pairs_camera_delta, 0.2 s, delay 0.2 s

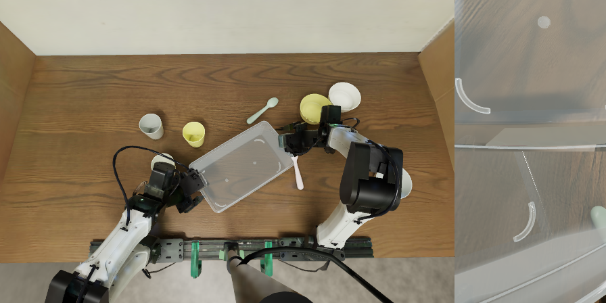R 186 -46 920, -74 -3 67, -14 -97 -20, 63. L -96 125 854, 56 -4 83, 51 80 -31, 62. Camera 910, 0 -32 -95

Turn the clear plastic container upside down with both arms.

R: position x=-26 y=+17 z=-67 rotation rx=-10.8 ry=-8.6 rz=+1.9 grip=+1 | L: position x=+1 y=-55 z=-74 rotation rx=-2.0 ry=+16.4 rz=+1.9 grip=-1
